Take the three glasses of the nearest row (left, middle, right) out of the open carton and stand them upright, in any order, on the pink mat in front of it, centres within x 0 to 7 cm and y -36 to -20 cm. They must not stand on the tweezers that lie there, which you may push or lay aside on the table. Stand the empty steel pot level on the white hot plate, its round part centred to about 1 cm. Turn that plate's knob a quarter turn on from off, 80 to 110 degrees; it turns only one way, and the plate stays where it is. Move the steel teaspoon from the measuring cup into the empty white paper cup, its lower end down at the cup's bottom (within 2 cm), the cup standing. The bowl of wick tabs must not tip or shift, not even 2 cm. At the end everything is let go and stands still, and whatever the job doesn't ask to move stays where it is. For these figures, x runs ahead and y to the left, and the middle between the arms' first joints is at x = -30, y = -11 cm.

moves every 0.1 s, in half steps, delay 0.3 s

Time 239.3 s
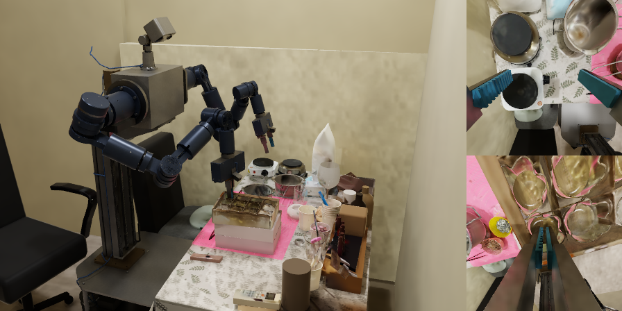C520 R498695647505600497443500418005e447648610 L546690775528595490465500406092e498670815

R500500500500500500540
R500486500500500500540
R500474500500500500540
R500450500500500500540
R500432500500500500540
R501440502500500500540
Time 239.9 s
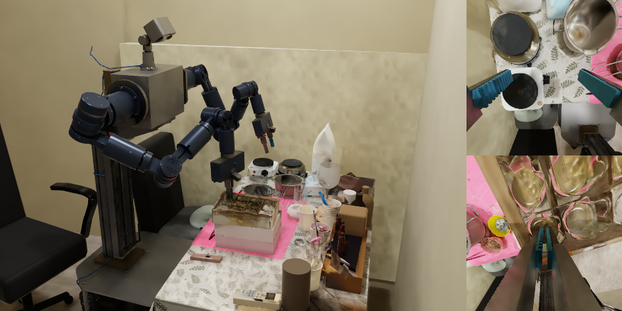C520 R498693646505600497443500418005e448647611 L546690775528595490465500406092e498670815

R501454502500500500540
R500476500500500500540
R500494500500500500540
R500500500500500500540
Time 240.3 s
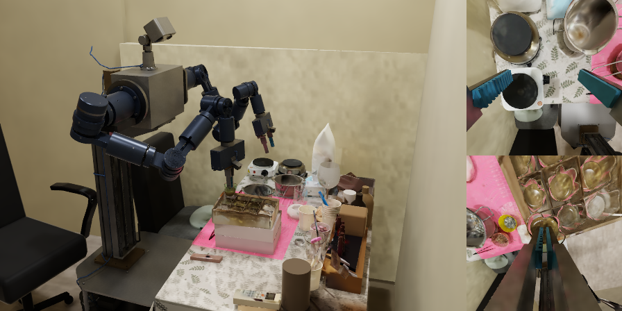C520 R498681646505600497444500417005e451642612 L546690775528595490465500406092e498670815

R500500500500500500540
R486498507500492500540
R472498517500486500540
R440496534500470500540
R415494548500456500540
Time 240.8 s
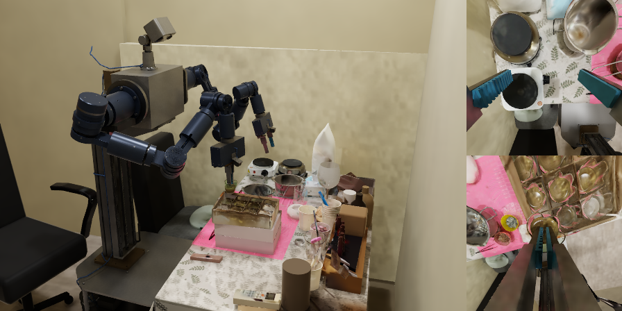C520 R498679647506600497445500417005e451642612 L546690775528595490465500406092e498670815

R422504543500462500540
R440514534500470500540e491512493
R468552518500484500540e485520471
R491586503500496500540
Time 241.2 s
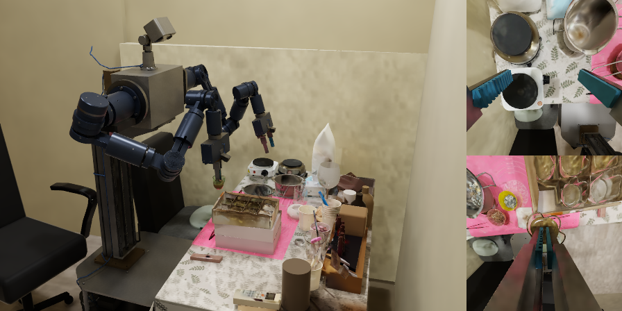C520 R483679655506600498467500406005e448646613 L546690775528595490465500406092e498670815

R497610499500500500540
R497622499500500500540
R499618498501500502540
R499610498501500502540
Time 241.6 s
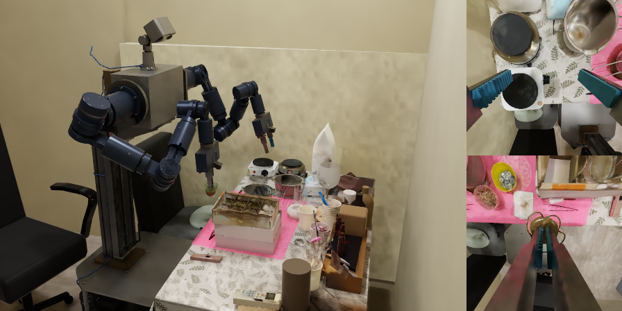C520 R479691658507600499475501403005e444652610 L546690775528595490465500406092e498670815

R499578498500502500540
R499548498500500500540
R502532499500500500494
R504524499500500500494
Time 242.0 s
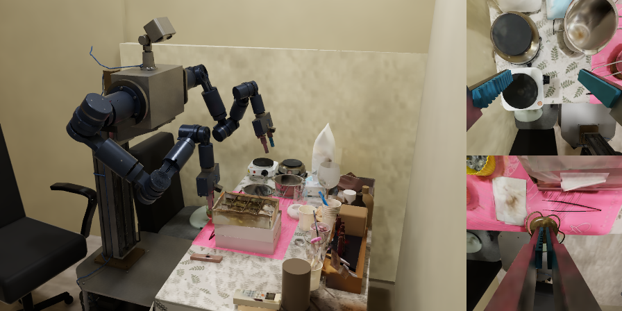C520 R479715658506600499474501403005e436661607 L546690775528595490465500406092e498670815

R502512499
hold
hold
hold
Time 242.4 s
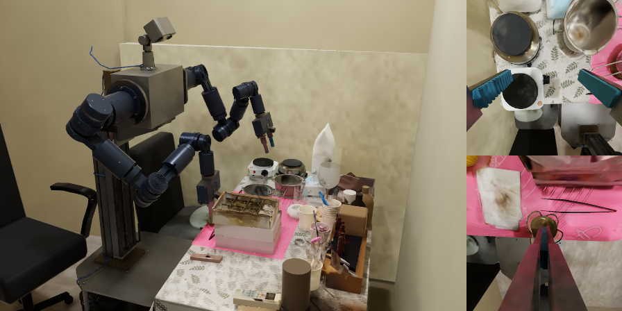C520 R479721658506600499474501403000e434663606 L546690775528595490465500406092e498670815

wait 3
R500486500
R498472501
R497442497499506496500
R497418491497512492500
R498402484493520488500
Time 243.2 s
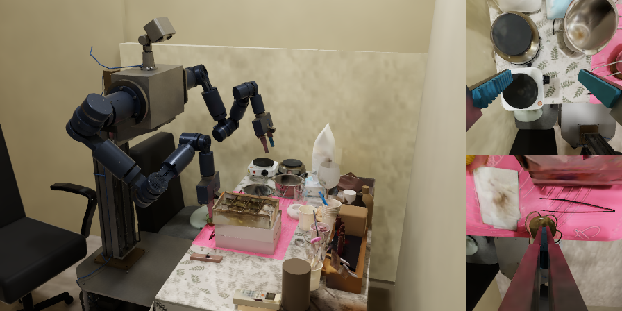C520 R479719657506600499475501403000e435662606 L546690775528595490465500406092e498670815

R498392477491526482500
R501390474491528480500
R504390471491530480500
R525408457492524484500
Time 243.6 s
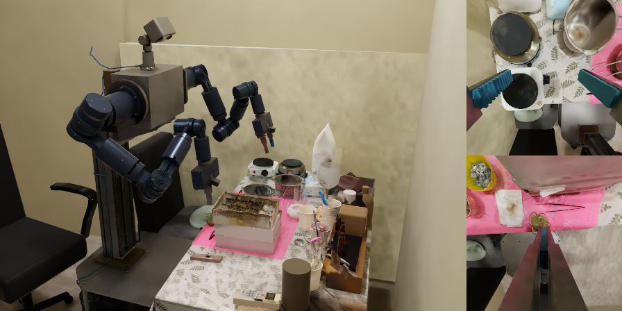C520 R478699654514599493461499408000e439658608 L546690775528595490465500406092e498670815

R545424443493518488500e538442471
R563458434497510492500e529446440
R577488430
R557526447
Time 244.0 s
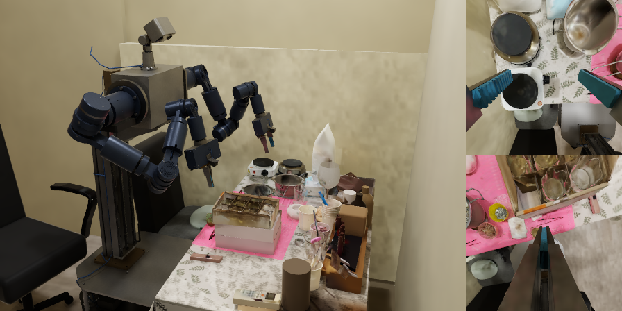C520 R483680645524596484444500417000e444651609 L546690775528595490465500406092e498670815

R535550468
R514550486
R504536494
R499518498
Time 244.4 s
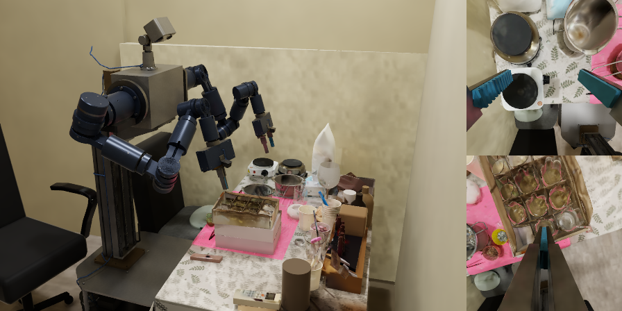C520 R495683635525595484444501417000e446646599 L546690775528595490465500406092e498670815

R500506500
hold
hold
hold
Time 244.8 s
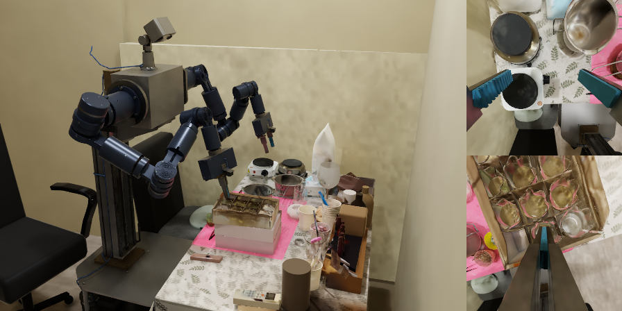C520 R496688634525595484443501418000e444649597 L546690775528595490465500406092e498670815

R498508501
R496514501
R496518501
R498518501
R493514505
R486510507
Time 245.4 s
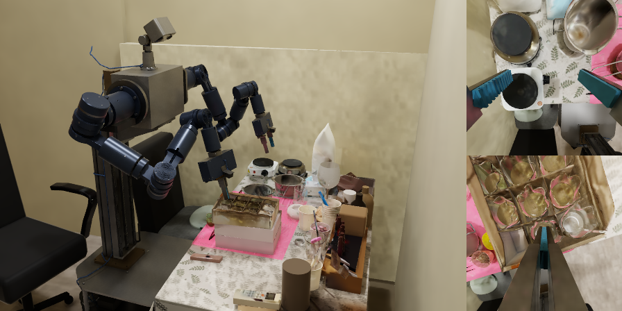C520 R495690634525595484443501418000e443650597 L546690775528595490465500406092e498670815

R491512505506500511500
R499514503511500519500e503500509
R503512501518502525500e507494508
R501510504522502530500
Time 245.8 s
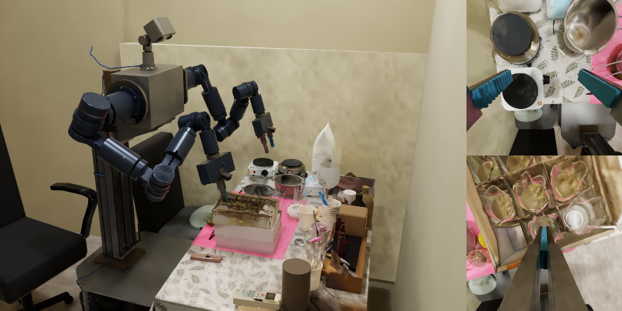C520 R493693635522596485443500418000e442651598 L546690775528595490465500406092e498670815

R503504501512500517540
R503502501503500503540
R500502500500500500540
R500500500500500500540
